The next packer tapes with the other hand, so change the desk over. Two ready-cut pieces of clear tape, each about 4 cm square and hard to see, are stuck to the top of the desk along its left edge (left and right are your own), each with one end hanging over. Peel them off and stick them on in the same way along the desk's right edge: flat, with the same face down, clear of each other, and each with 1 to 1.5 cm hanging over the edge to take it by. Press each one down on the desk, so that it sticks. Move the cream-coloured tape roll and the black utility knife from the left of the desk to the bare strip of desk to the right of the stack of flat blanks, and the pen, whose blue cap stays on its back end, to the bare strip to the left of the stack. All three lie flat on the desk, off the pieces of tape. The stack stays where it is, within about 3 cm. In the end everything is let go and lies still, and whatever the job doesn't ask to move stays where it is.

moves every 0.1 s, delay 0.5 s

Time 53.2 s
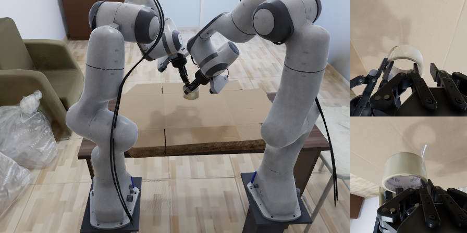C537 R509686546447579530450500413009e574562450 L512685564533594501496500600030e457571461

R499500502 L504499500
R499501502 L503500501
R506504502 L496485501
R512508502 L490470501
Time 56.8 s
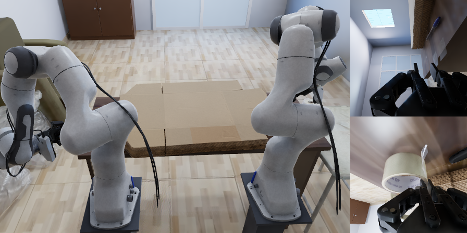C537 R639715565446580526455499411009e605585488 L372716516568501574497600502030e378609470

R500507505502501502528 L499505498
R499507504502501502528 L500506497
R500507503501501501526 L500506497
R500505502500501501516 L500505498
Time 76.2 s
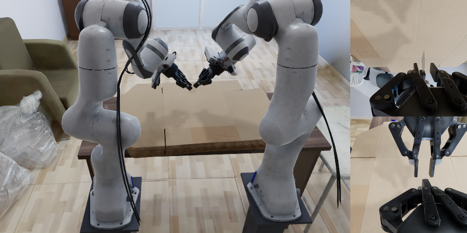C537 R519683554430571496494500600001e576566461 L515683554570571503495500600030e448567458

R593505488480522522499 L411499474480477474500
R590506490480521522499 L415500477480477474500
R588507492479521521499 L415503480479477474500
R590507495479521521499 L415505483478477474500
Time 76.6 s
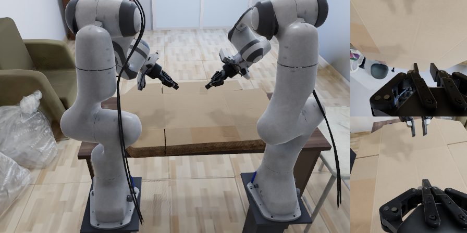C537 R538684553423564496505513599001e581566464 L494683553578563504483514597030e441567458

R591507498478521521499 L414506485477477473500
R593508499478521521499 L413506487477477473500
R594509499478521521499 L411506490477478473500
R595509499478521521499 L409506493477478473500
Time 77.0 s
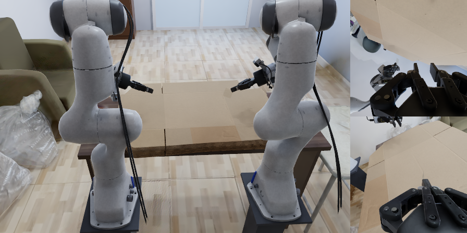C537 R569685549411546503522537590001e590570471 L463685546589544514467539586030e430568460

R596508499478521521499 L408507494477478473500
R597508498478520521499 L407508493477478472500
R598507498478520521499 L406508492478479472500
R598507498479520521499 L407510492478480472500e446540502
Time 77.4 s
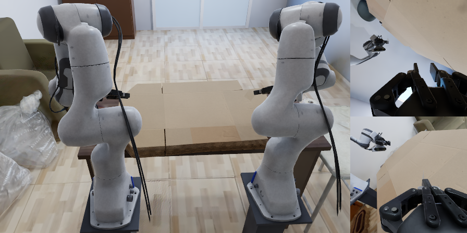C537 R597687546406529516531560574001e603579481 L435688539592526529461565566030e418573465

R598507498479520521499 L408511492479480473500e449539497
R598507498480520522499 L420519494481482475500
R598507498480519522499 L433527497484484478500
R591512498482517520499 L456543501488489482500
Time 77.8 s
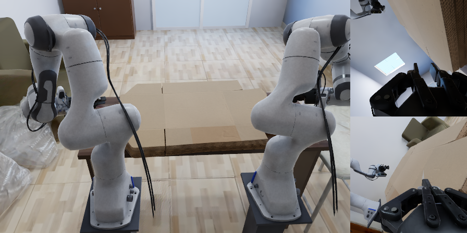C537 R626690544407516533531581550001e619591487 L406690535587512548467586539030e403583469

R584517498483516519499 L474556504491492484500
R561532500488511515499 L489568506494494487500
R542545501492508511499 L497575507495495489500
R521563504496503507499 L498560507497497492500
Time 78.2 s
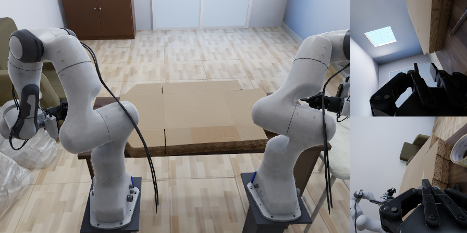C537 R655692542414508551522595523001e636603485 L379696530576505565483598514030e389593468

R508575506498501504499 L496543507499499495500e483542501
R503565507 L494521507e488524497
R502548507 L491506507
R506526506 L492499505
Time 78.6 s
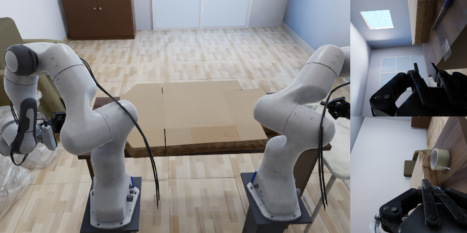C537 R679698539424504565508600503001e649614479 L371713529569503573494600502030e380607470

R510510506502501497499 L494497504
R512501505502502496499 L497497504
R512499505502502497499 L498498504
R510500504501503497499 L498498503
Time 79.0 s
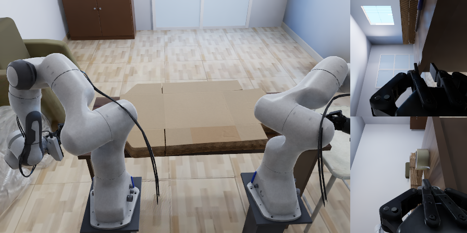C537 R679717539424501565501600499001e654629478 L372727529568500574500600500030e376620472

R508500503501503498499 L498498501
R506501503501502498499 L499499500
R504500502
R502500502
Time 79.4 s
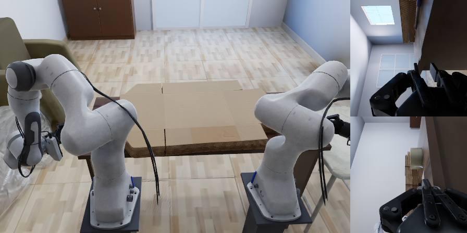C537 R679722540423501564501600499001e655634477 L371727530567500574499600501030e375620471

hold
L502499499
hold
hold
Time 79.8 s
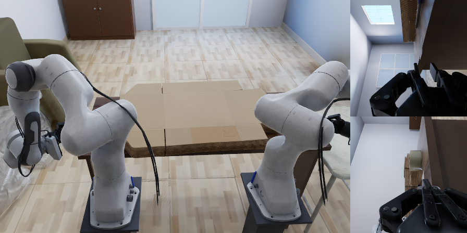C537 R681722540425502566502600499001e655634477 L370727531567500574500600500030e375620471

hold
hold
R499504499 L507498501500500499494
R499509499 L513498502500501498494
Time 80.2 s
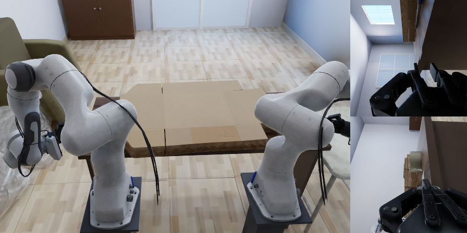C537 R682722541425502566503600500001e656634477 L370727531568500574500600500030e375620471

R498511499 L518498502499501497500
R496512499 L521498502499501496500
R495511499 L519498501499501497500
R495509499 L516498501
R496506499 L511498500
R497504499 L507498499
